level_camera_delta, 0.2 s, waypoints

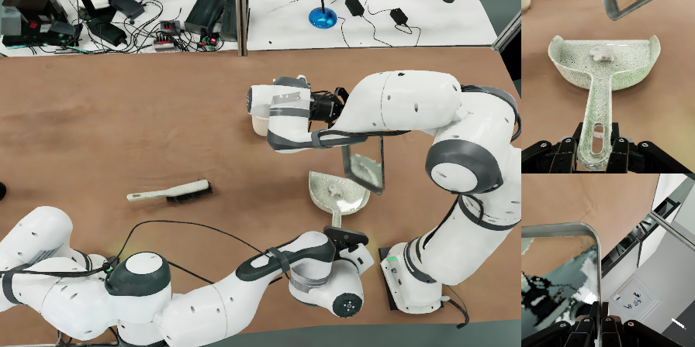R 300 811 595, 92 36 17, 13 -67 73, 6. L 258 1060 278, 15 72 68, 98 -1 -21, 28. Camera 1133, 1 90 43, 100 -1 0

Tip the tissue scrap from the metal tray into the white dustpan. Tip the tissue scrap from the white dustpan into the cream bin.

R534502513500505512494 L500500500500500500472
